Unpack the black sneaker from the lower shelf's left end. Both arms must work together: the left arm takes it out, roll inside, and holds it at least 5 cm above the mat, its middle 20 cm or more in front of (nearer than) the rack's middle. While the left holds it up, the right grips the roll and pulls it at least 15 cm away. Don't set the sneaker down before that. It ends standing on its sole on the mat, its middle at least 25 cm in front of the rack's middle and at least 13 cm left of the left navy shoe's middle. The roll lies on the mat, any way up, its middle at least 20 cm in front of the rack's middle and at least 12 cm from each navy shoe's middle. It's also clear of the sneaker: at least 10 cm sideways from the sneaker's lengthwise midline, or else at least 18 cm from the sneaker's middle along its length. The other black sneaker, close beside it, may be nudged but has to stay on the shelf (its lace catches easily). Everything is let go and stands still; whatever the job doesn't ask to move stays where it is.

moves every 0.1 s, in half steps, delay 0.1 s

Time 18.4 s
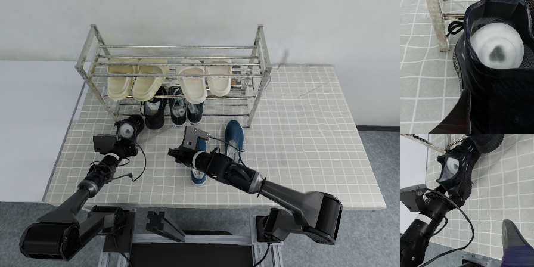C561 R477666327446569548579561501023 L417701356503560580600500496074

L497490458
L495490438
L495496428
L493496428497508514490
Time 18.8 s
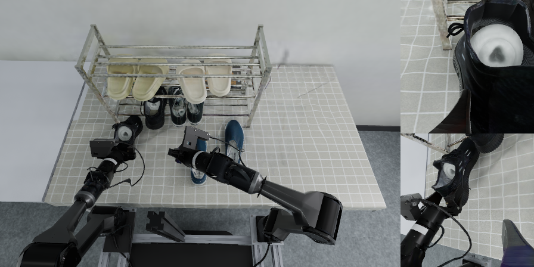C561 R477666327446569548579561501023 L416698349503557582600500496074

L495494432498518528490
L493482436501528546490
L491472438502534558490
L489468439505536564490
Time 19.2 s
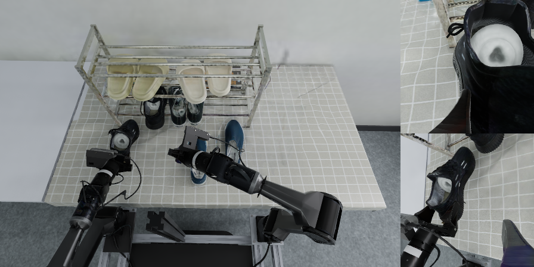C561 R477666327446569548579561501023 L415694339501554584598517488074

L487464439505536568490
R471494494494502504500 L486462441507532568490
R445486488486504507500 L484462441509528568490
R404482479477510514500 L486468449506522558490
